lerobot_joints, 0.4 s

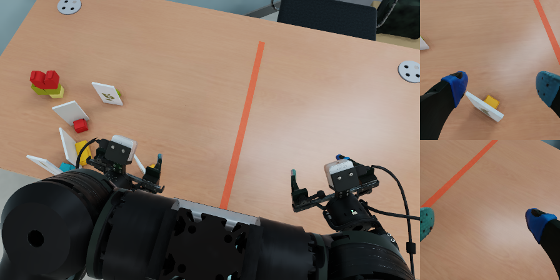R joints -42 31 12 117 17 22 -6, 229 -180 194, 80 39 -45, 49 -86 14, 92. L joints 59 -17 -11 126 -16 -5 8, 180 189 180, 85 -11 -52, -14 -99 -2, 67. Camera -9 -5 797, 38 9 -92, 23 -97 0
{"right_j1.pos": -42.2, "right_j2.pos": 30.9, "right_j3.pos": 12.3, "right_j4.pos": 116.9, "right_j5.pos": 16.7, "right_j6.pos": 22.3, "right_j7.pos": -6.4, "right_grip.pos": 100, "left_j1.pos": 59.3, "left_j2.pos": -16.9, "left_j3.pos": -11.1, "left_j4.pos": 126.3, "left_j5.pos": -16.1, "left_j6.pos": -4.9, "left_j7.pos": 8.0, "left_grip.pos": 73}

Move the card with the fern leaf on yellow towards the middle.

{"right_j1.pos": -42.2, "right_j2.pos": 30.9, "right_j3.pos": 12.3, "right_j4.pos": 116.9, "right_j5.pos": 16.7, "right_j6.pos": 22.3, "right_j7.pos": -6.4, "right_grip.pos": 100, "left_j1.pos": 50.5, "left_j2.pos": 0.2, "left_j3.pos": -0.4, "left_j4.pos": 132.9, "left_j5.pos": -0.9, "left_j6.pos": 19.4, "left_j7.pos": 34.9, "left_grip.pos": 52}
